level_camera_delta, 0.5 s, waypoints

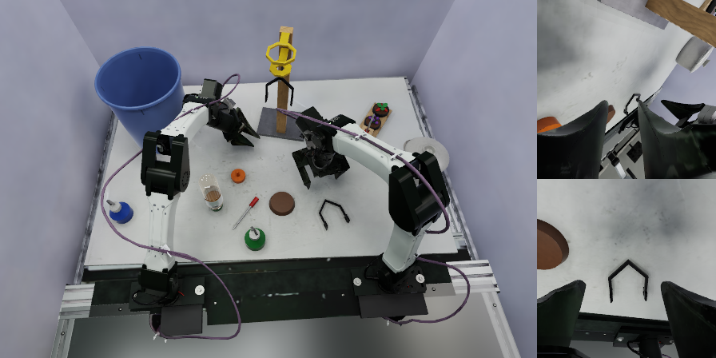R 157 866 459, 1 99 17, 94 -6 33, 87. L -53 882 615, 71 69 13, 62 -71 32, 32. Camera 957, 0 88 47, 100 0 0

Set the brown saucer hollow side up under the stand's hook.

R377526471481468498501 L500500500500500500499
